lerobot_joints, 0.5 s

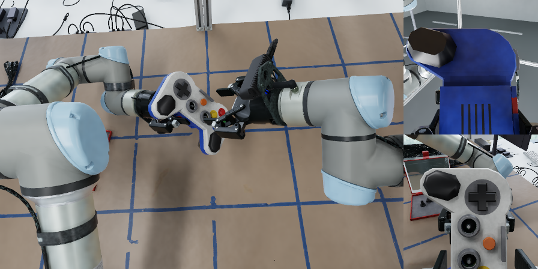R joints 93 -92 127 -160 -43 -48, 480 -17 294, 35 75 -56, 91 -41 1, 74. L joints -89 -146 -69 -194 36 42, 501 28 255, -37 -82 44, 91 -42 0, 74. Camera 171 -12 823, 42 4 -91, -3 -100 -6
{"right_j1.pos": 93.3, "right_j2.pos": -91.6, "right_j3.pos": 127.1, "right_j4.pos": -160.0, "right_j5.pos": -43.2, "right_j6.pos": -48.2, "right_grip.pos": 85, "left_j1.pos": -89.4, "left_j2.pos": -146.2, "left_j3.pos": -68.7, "left_j4.pos": -194.1, "left_j5.pos": 36.0, "left_j6.pos": 42.2, "left_grip.pos": 85}

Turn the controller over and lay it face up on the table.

{"right_j1.pos": 95.5, "right_j2.pos": -88.6, "right_j3.pos": 126.1, "right_j4.pos": -163.3, "right_j5.pos": -45.0, "right_j6.pos": -45.8, "right_grip.pos": 100, "left_j1.pos": -89.4, "left_j2.pos": -146.2, "left_j3.pos": -68.7, "left_j4.pos": -194.1, "left_j5.pos": 36.0, "left_j6.pos": 42.2, "left_grip.pos": 40}
